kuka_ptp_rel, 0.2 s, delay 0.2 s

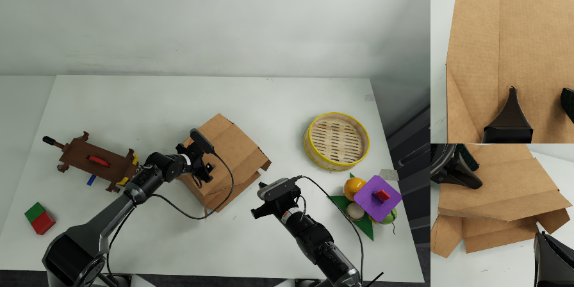R joints 30 62 -35 -1 14 2, 277 -141 191, 71 39 -58, 49 -87 0, 0. L joints -32 98 -77 -12 39 23, 369 29 157, 39 -42 -82, -74 -67 -1, 54. Camera 62 -21 943, 42 2 -91, 2 -100 -2

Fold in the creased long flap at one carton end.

R: PTP_REL {A1 0.26, A2 5.11, A3 -3.41, A4 -0.04, A5 -1.03, A6 -0.23}
L: PTP_REL {A1 0.01, A2 -0.02, A3 0.08, A4 -0.10, A5 -0.15, A6 0.08}
L: GRIP(53.8)
